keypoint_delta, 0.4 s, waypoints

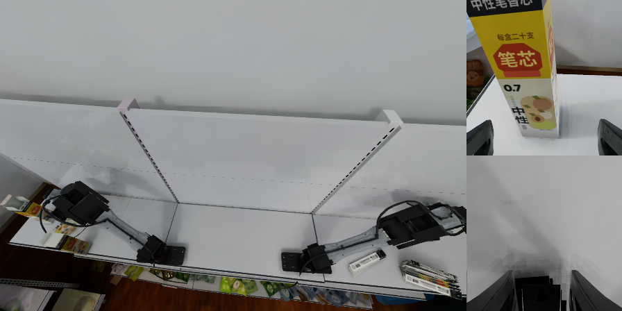R 820 858 222, 27 96 0, 1 -1 -100, 41. L -830 786 313, -97 22 -11, -9 10 99, 75. Camera 882, 0 78 62, 100 0 0

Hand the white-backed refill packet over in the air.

R500494500502499507502500498 L504469500493480496502489487
